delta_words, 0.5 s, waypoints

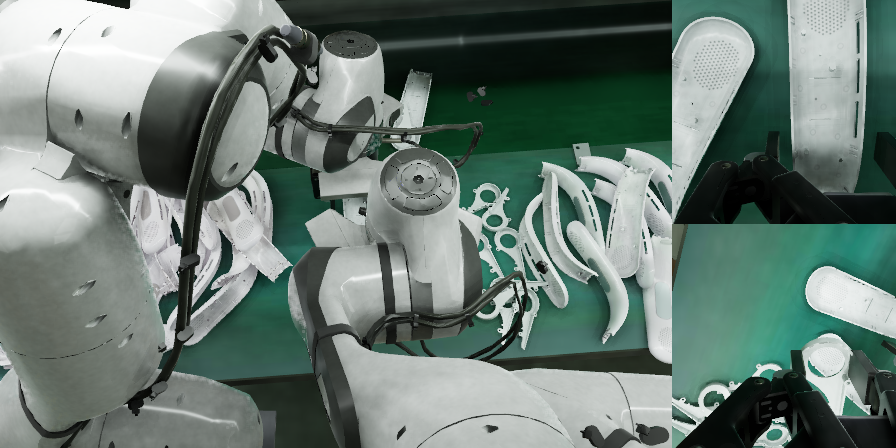R 64 789 370, 1 97 25, -43 -22 87, 40. L 11 900 517, 2 99 -11, -100 1 -8, 73. Camera 939, -2 88 47, 100 2 0

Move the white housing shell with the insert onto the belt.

R right 10 down 5 near 7 tipnear 1 close 40 L right 2 down 1 near 1 ccw 1 tipleft 1 open 1
